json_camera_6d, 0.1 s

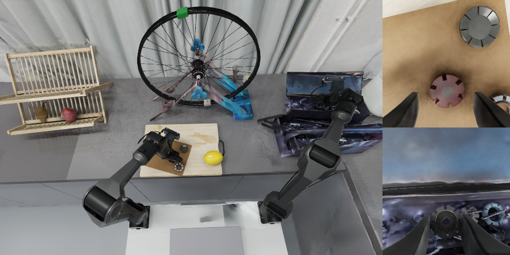R 612 -128 918, 23 -11 97, 97 6 -22, 31. L -102 130 913, 11 37 92, 87 42 -27, 52. Camera 904, -2 -51 -86
{"right": {"position": [0.612, -0.128, 0.918], "rotation": [0.033, -0.992, -0.123, 0.973, 0.061, -0.225], "gripper": 0.031}, "left": {"position": [-0.102, 0.130, 0.913], "rotation": [0.488, -0.830, 0.269, 0.866, 0.421, -0.272], "gripper": 0.052}}

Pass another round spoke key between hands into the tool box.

{"right": {"position": [0.615, -0.121, 0.946], "rotation": [0.046, -0.998, -0.052, 0.972, 0.056, -0.227], "gripper": 0.000}, "left": {"position": [-0.100, 0.136, 0.925], "rotation": [0.491, -0.814, 0.309, 0.867, 0.420, -0.269], "gripper": 0.053}}
